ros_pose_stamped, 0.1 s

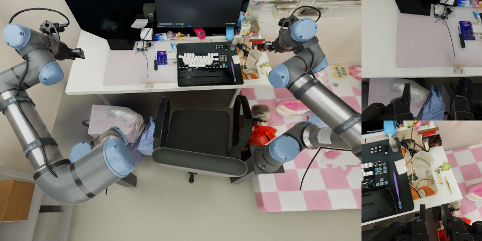R 464 -469 370, 53 -13 -84, -23 -97 1, 22. L 409 473 421, 52 -10 -85, -1 -99 11, 42. Camera -249 6 1101, 42 0 -91, -3 -100 -1
right_pose: {position: {x: 0.4641, y: -0.4689, z: 0.3703}, orientation: {x: 0.952, y: -0.108, z: 0.284, w: 0.037}}
right_gripper: {position: 0.0219}
left_pose: {position: {x: 0.4093, y: 0.4732, z: 0.4208}, orientation: {x: 0.961, y: 0.011, z: 0.270, w: 0.053}}
left_gripper: {position: 0.0415}

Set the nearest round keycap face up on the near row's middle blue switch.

right_pose: {position: {x: 0.5189, y: -0.4348, z: 0.3245}, orientation: {x: 0.937, y: -0.176, z: 0.294, w: 0.069}}
right_gripper: {position: 0.0223}
left_pose: {position: {x: 0.4321, y: 0.4197, z: 0.4055}, orientation: {x: 0.954, y: 0.029, z: 0.280, w: 0.103}}
